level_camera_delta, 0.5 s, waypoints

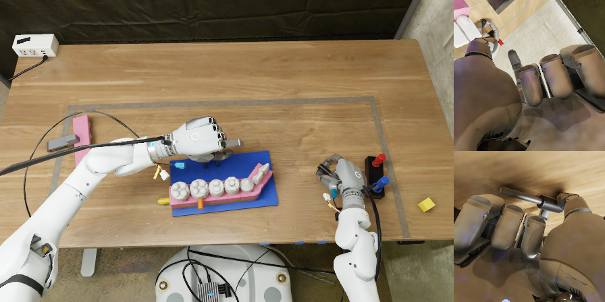R 289 1028 418, -35 86 38, -72 0 -69, 13, tips -59 -154 224, -57 -176 226, -31 -146 129, -10 -149 126, 9 -156 117. L 20 859 406, 61 72 33, 65 -70 31, 21, tips -49 149 217, -48 179 218, -20 149 122, 1 151 118, 20 157 110. Camera 1036, 0 91 42, 100 0 0

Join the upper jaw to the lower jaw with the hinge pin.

R499464500500500500487t500500500i500500500r500500500 L500500500500500500502t500501500i500499500
